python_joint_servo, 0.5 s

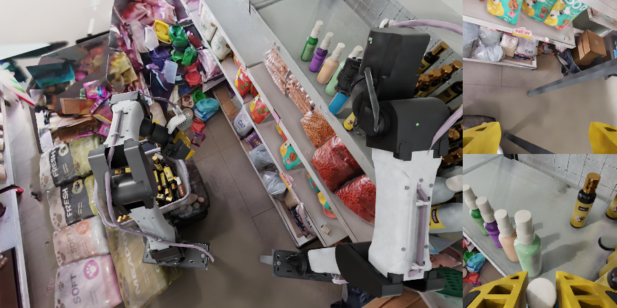R joints 11 91 125 -65 26 15, 396 -205 149, 83 -28 -48, -31 -95 1, 19. L joints 20 115 90 -90 45 81, 322 202 -163, -2 -76 -65, -76 -41 50, 62. Camera 17 46 524, 39 2 -92, 9 -100 2
right.servo_j([0.195, 1.596, 2.176, -1.142, 0.452, 0.259])
right.gripper.move(0.019)
left.servo_j([0.354, 2.000, 1.572, -1.565, 0.792, 1.407])
left.gripper.move(0.062)

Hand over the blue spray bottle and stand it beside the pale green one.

right.servo_j([0.106, 1.651, 2.199, -1.093, 0.367, 0.209])
right.gripper.move(0.000)
